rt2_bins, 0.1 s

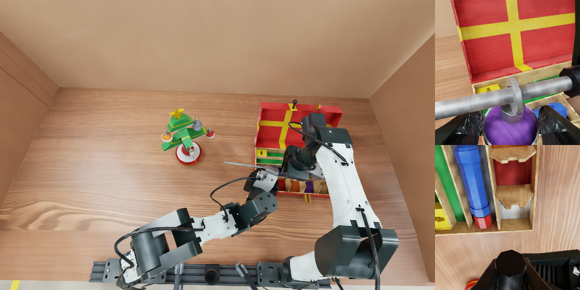R 313 -233 166, 3 22 -98, -99 12 0, 17. L 319 -179 136, 88 -38 -27, -40 -92 0, 37. Camera 54 -19 862, 45 2 -89, 3 -100 -1

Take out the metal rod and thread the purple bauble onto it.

0 128 128 128 128 128 128 255 128 128 128 128 128 128 114
